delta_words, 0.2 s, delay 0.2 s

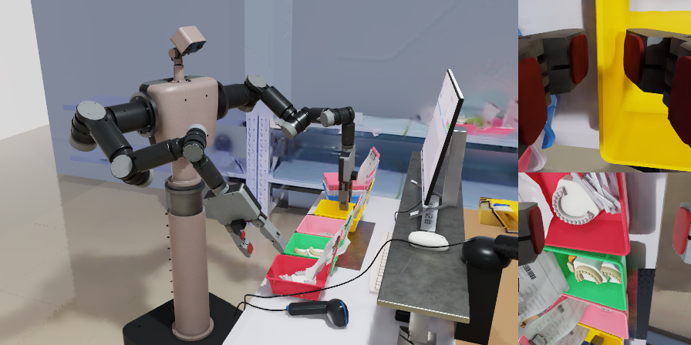R 21 762 1370, 49 85 20, -81 36 46, 106. L 366 846 1899, 5 99 13, -37 14 -92, 35. Base. Head 16 48. Camera 900, 0 34 94, 100 0 0

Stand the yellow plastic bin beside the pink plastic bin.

L left 3 up 43 near 3 tipaway 0 open 1 B500500500 E500500
